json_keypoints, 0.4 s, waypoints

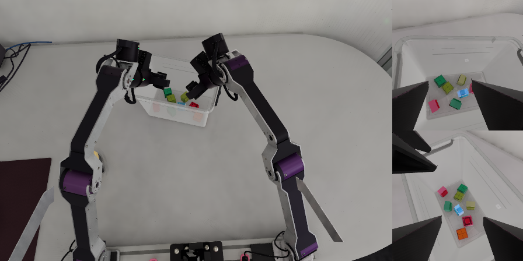R 504 -28 216, 39 42 -82, 70 -71 -4, 57. L 541 103 215, 55 -34 -76, -42 -90 10, 57. Camera 18 -15 923, 41 0 -91, -5 -100 -2
{"right": {"points": [457.1, -78.6, 314.3, 476.5, -0.5, 217.3, 530.6, -55.3, 214.6]}, "left": {"points": [475.2, 143.5, 306.5, 525.4, 68.1, 218.9, 557.4, 137.6, 211.1]}}

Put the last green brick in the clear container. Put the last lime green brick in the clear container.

{"right": {"points": [458.0, -78.1, 313.0, 476.4, 0.0, 215.5, 531.5, -55.5, 212.9]}, "left": {"points": [476.8, 145.1, 306.3, 527.4, 69.7, 218.8, 559.7, 140.1, 211.4]}}
